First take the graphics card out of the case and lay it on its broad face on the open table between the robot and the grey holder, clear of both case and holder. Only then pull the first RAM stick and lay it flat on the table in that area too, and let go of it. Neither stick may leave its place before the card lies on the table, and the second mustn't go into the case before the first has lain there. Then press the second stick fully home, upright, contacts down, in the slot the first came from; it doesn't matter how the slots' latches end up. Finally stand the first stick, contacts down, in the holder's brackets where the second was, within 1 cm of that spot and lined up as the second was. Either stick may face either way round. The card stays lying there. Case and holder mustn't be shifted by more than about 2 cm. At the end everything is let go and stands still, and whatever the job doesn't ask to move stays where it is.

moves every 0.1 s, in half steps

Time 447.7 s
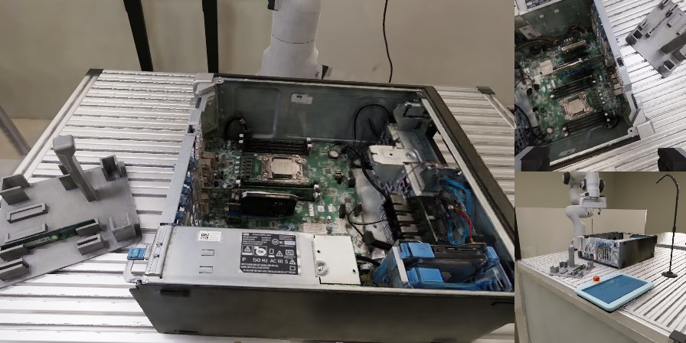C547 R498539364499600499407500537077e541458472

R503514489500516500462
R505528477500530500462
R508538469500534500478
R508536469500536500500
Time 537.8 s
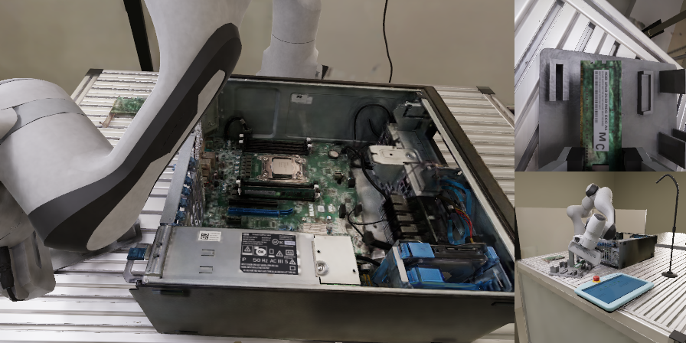C547 R423608316483591538463458583025e514507365

R501514496
R501512496
R500510497
R500504497
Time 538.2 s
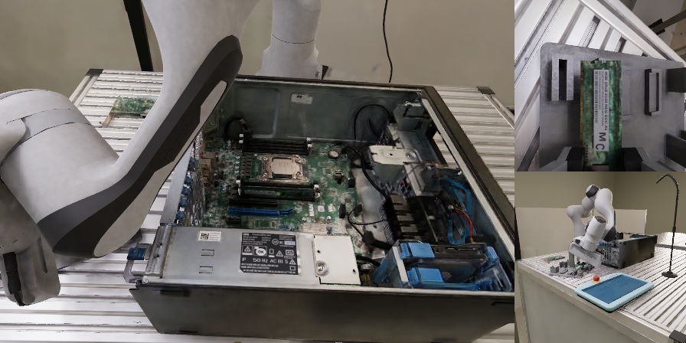C547 R424610316483591538463458583025e514509365

hold
hold
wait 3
R499506501
R499512501
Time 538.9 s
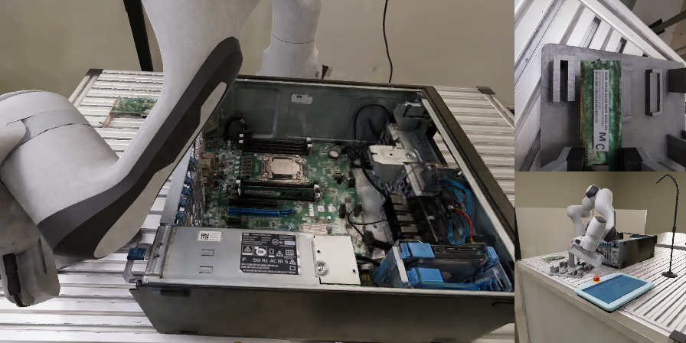C547 R424611316483591539463458583025e514509365

R497512500
R499512499
R499512499
R499512499
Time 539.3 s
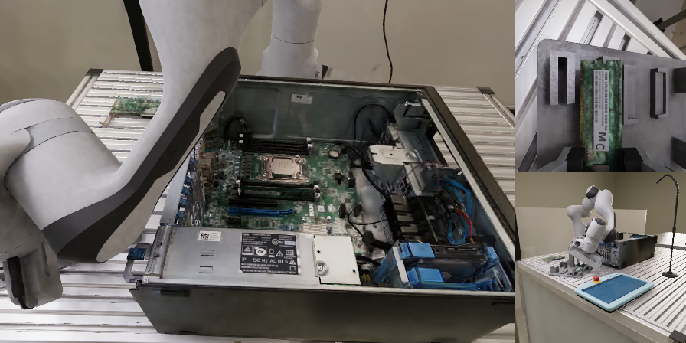C547 R423613316483591539463458583025e514511364

R500506497
hold
hold
hold
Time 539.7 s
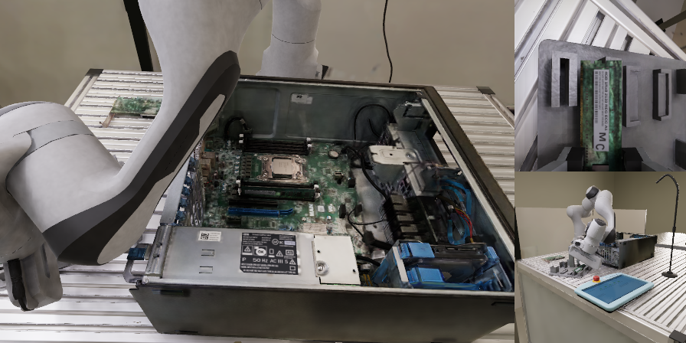C547 R423613316483591539463458583025e513511364

R500500500500500500516
R500500500500500500516
R500500500500500500510
hold
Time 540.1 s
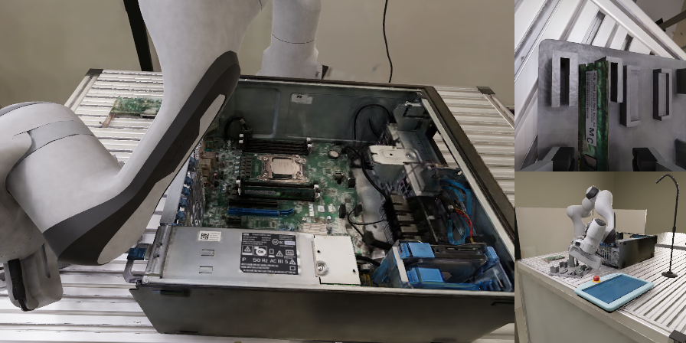C547 R423614316483591539463458583041e513511364

hold
hold
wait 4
R501504499489500495500
R503506494477500489500
